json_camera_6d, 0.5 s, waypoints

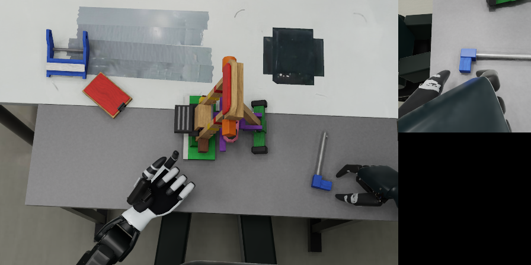R 312 118 1119, -72 18 67, 14 -90 40, 39, tips -10 64 197, -4 119 196, -15 81 136, -37 91 130, -58 103 126. L -57 47 1005, 15 -82 -55, 62 -35 70, 24, tips 18 60 193, 27 138 187, 33 95 136, 54 101 128, 77 112 122. Camera 1140, 0 -26 -96
{"right": {"position": [0.312, 0.118, 1.119], "rotation": [-0.676, -0.385, -0.629, 0.141, -0.905, 0.402], "gripper": 0.039, "thumb": [-0.010, 0.064, 0.197], "index": [-0.004, 0.119, 0.196], "middle": [-0.015, 0.081, 0.136], "ring": [-0.037, 0.091, 0.130], "little": [-0.058, 0.103, 0.126]}, "left": {"position": [-0.057, 0.047, 1.005], "rotation": [0.769, 0.446, -0.457, 0.621, -0.353, 0.700], "gripper": 0.024, "thumb": [0.018, 0.060, 0.193], "index": [0.027, 0.138, 0.187], "middle": [0.033, 0.095, 0.136], "ring": [0.054, 0.101, 0.128], "little": [0.077, 0.112, 0.122]}}

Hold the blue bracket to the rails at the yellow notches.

{"right": {"position": [0.310, 0.116, 1.119], "rotation": [-0.680, -0.380, -0.627, 0.137, -0.906, 0.401], "gripper": 0.036, "thumb": [-0.010, 0.065, 0.197], "index": [-0.004, 0.119, 0.196], "middle": [-0.015, 0.081, 0.136], "ring": [-0.037, 0.091, 0.130], "little": [-0.058, 0.103, 0.126]}, "left": {"position": [-0.146, 0.022, 0.995], "rotation": [0.747, 0.592, 0.301, 0.273, -0.687, 0.674], "gripper": 0.032, "thumb": [0.018, 0.060, 0.194], "index": [0.027, 0.137, 0.187], "middle": [0.033, 0.095, 0.136], "ring": [0.054, 0.101, 0.128], "little": [0.077, 0.112, 0.122]}}
